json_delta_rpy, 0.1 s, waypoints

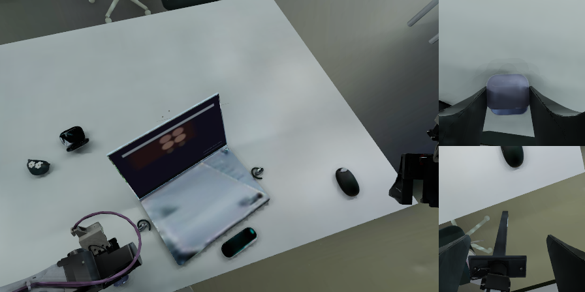R 277 -444 315, 50 -1 -87, 0 -100 1, 87. L 113 264 30, 30 19 -94, 54 -84 0, 46. Camera 64 -19 895, 47 0 -88, 4 -100 1

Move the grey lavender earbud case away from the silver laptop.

{"right": {"position": {"x": 5.7, "y": 7.6, "z": -5.3}}, "left": {"position": {"x": -0.3, "y": 0.6, "z": -0.5}, "rotation": {"roll": 0.2, "pitch": 0.3, "yaw": 0.1}, "grip": 0.70}}
